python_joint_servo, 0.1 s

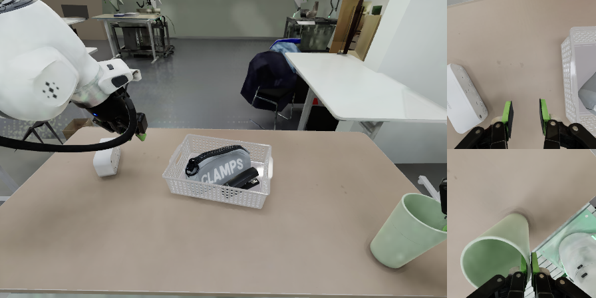R joints 2 -71 -4 -171 0 102 52, 222 -401 147, 6 5 -100, -75 -66 -8, 5. L joints -16 -17 0 -146 -6 153 1, 505 255 141, 37 -17 -91, -19 -98 11, 36. Camera 21 9 484, 78 -1 -62, 1 -100 2
right.servo_j([0.043, -1.244, -0.075, -2.977, -0.008, 1.787, 0.905])
right.gripper.move(0.005)
left.servo_j([-0.275, -0.290, -0.002, -2.543, -0.113, 2.677, 0.019])
left.gripper.move(0.036)

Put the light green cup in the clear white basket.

right.servo_j([0.046, -1.232, -0.070, -2.897, -0.004, 1.721, 0.908])
right.gripper.move(0.000)
